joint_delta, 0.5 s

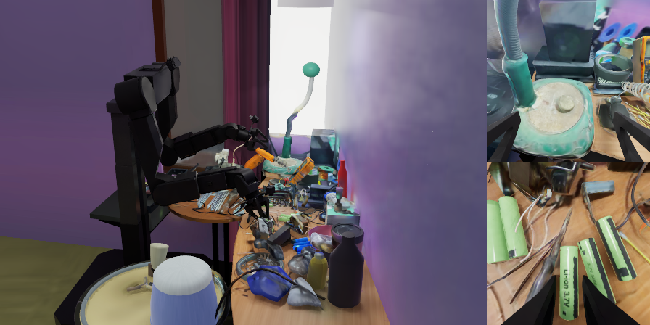R joints -16 3 11 -84 4 -43 69, 476 -256 14, 47 -32 -83, -55 -84 1, 27. L joints -1 -5 2 113 4 1 -43, 447 236 148, 93 2 -36, 1 -100 -2, 99. Camera 570 -1825 810, -10 93 -34, 99 11 0

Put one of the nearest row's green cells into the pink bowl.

R498500500500495503499473 L498502498499497501503500
